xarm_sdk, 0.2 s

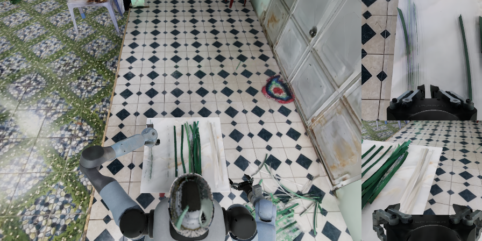R 293 -333 126, 77 21 -60, 25 -97 -2, 103. L 559 194 50, 26 -1 -97, 1 -100 2, 12. Camera -99 38 1385, 54 -2 -84, -3 -100 1
right.set_servo_cartesian([293.1, -332.7, 125.8, -177.7, -52.9, 12.7])
right.set_gripper_position(850)
left.set_servo_cartesian([559.0, 193.8, 49.7, 179.0, -15.0, 0.9])
left.set_gripper_position(102)

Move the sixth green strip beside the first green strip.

left.set_servo_cartesian([559.0, 204.1, 46.8, 179.7, -14.6, 1.3])
left.set_gripper_position(92)
